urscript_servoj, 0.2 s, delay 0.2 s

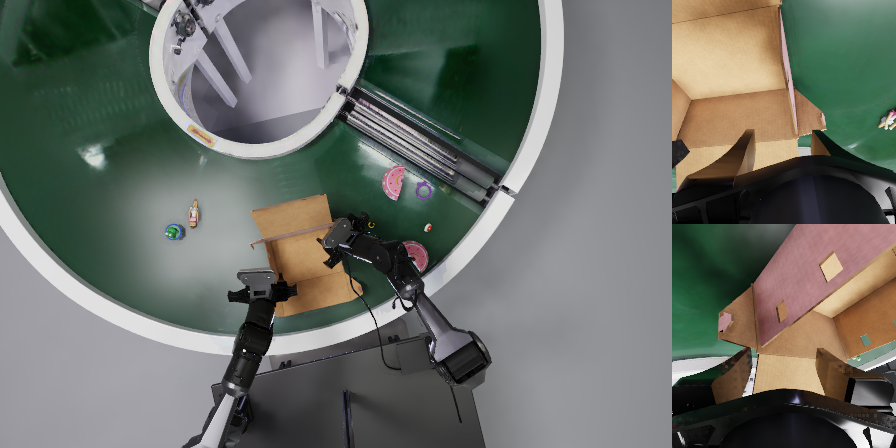R joints 21 105 -71 42 35 -45, 408 -82 113, 41 50 -76, -60 77 19, 64. L joints -36 91 -71 12 49 -32, 332 90 155, 56 -9 -82, 18 98 2, 44. Camera 380 -85 1189, 4 -2 -100, -26 -97 1
servoj([0.3598, 1.8337, -1.2437, 0.7296, 0.6026, -0.7781]) # right
rq_move(61) # right
servoj([-0.6290, 1.5950, -1.2413, 0.2173, 0.8469, -0.5549]) # left
rq_move(122) # left

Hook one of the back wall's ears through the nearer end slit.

servoj([0.4519, 1.8414, -1.3030, 0.3015, 0.5102, -0.3526]) # right
rq_move(35) # right
servoj([-0.5813, 1.7126, -1.2948, 0.2817, 0.8154, -0.7040]) # left
rq_move(152) # left
